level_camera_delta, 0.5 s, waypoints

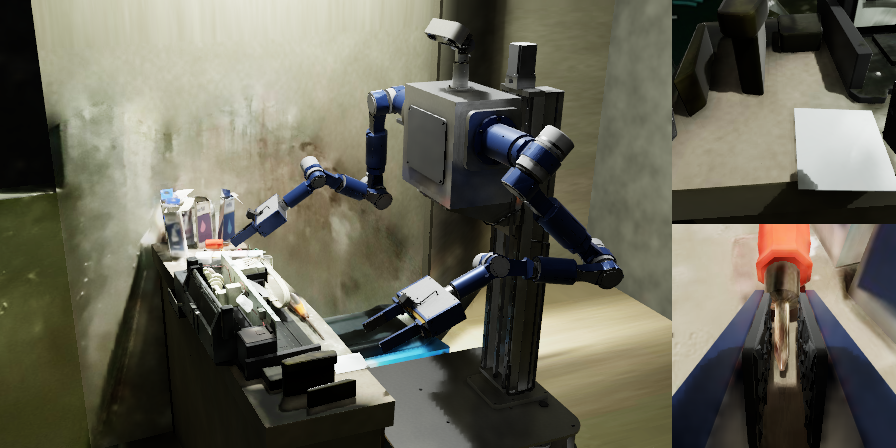R -297 809 2072, -80 59 -7, -10 -1 100, 10. L 88 758 1395, -87 38 -31, -33 3 94, 86. Camera 841, 0 34 94, 100 0 0

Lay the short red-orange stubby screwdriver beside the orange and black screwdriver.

R599410405509453491490 L500500500
